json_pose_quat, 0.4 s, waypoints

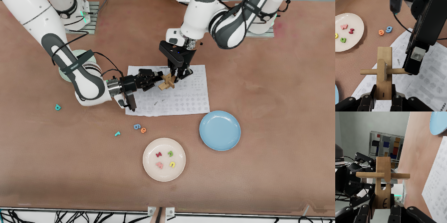R 431 -13 194, -32 95 -4, 15 2 -99, 27. L 440 49 191, 37 -27 -89, -76 -63 -12, 28. Camera 876 25 1043, -31 0 -95, -1 100 0
{"right": {"position": [0.431, -0.013, 0.194], "rotation": [0.692, -0.699, -0.171, 0.062], "gripper": 0.027}, "left": {"position": [0.440, 0.049, 0.191], "rotation": [0.041, 0.874, -0.426, 0.229], "gripper": 0.028}}

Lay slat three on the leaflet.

{"right": {"position": [0.427, -0.013, 0.215], "rotation": [0.688, -0.703, -0.169, 0.064], "gripper": 0.000}, "left": {"position": [0.439, 0.048, 0.189], "rotation": [0.042, 0.874, -0.427, 0.228], "gripper": 0.000}}
